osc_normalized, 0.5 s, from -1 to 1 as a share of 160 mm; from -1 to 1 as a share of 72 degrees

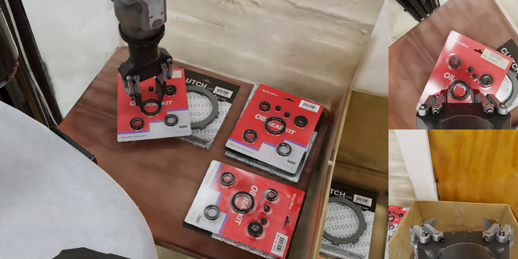R 417 -441 323, 76 32 -57, 39 -92 0, 90. L 380 170 59, 1 0 -100, 94 -34 1, 39. Camera -19 -247 731, 48 37 -80, 62 -79 0

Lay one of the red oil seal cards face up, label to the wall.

[0.000, 0.000, 0.000, 0.000, 0.000, 0.000, -1.00, 0.077, 0.374, -0.014, 0.005, -0.003, -0.208, 1.00]
